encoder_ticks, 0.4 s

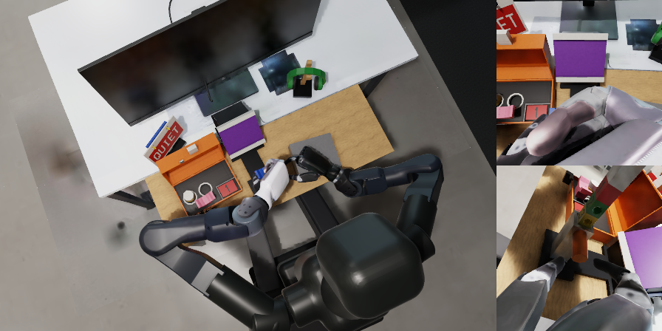R joints -32 -47 77 -22 1 10 -50, 348 -53 105, 23 87 -44, 87 2 50, 32, tips 16 91 171, 17 140 186, 0 92 117, -19 97 120, -36 104 117. L joints -84 46 -68 -47 48 3 -51, 357 23 269, 64 2 -77, 3 -100 0, 64, tips -6 80 166, -5 159 177, 10 97 113, 24 100 112, 41 104 109. Camera 177 167 1456, 18 -8 -98, -44 -90 0
1684,1512,2928,1798,2059,2160,1482,32,16,91,171,17,140,186,0,92,117,-19,97,120,-36,104,117,1091,2576,1273,1516,2588,2082,1473,64,-6,80,166,-5,159,177,10,97,113,24,100,112,41,104,109

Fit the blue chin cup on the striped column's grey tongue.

1684,1512,2928,1798,2059,2160,1482,39,16,92,171,17,139,186,0,92,117,-19,97,120,-36,104,117,1100,2573,1269,1515,2600,2083,1474,18,-6,80,166,-5,158,177,10,97,113,24,100,112,41,104,109
